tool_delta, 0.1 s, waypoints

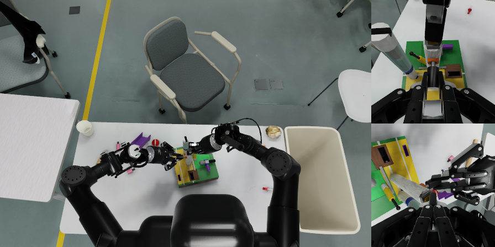R 14 1124 358, -63 78 -1, -78 -63 2, 0. L -37 1170 349, 71 69 14, 19 0 -98, 19. Camera 1372, 0 91 41, 100 0 0

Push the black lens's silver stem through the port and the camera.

R501498501501500500500 L505501505500500500481
